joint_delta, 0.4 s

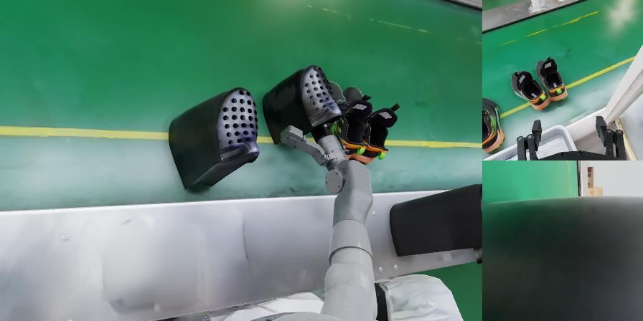R joints 33 46 -21 -28 -44 -35 -7, 602 -583 39, 96 4 -29, 29 -6 96, 70. L joints 69 47 -106 -122 -55 57 -63, 261 434 356, 77 -28 -57, -37 -93 -4, 70. Camera 157 203 926, 26 -51 -82, -16 -86 49

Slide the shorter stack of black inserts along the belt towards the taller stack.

R451508514421520528520500
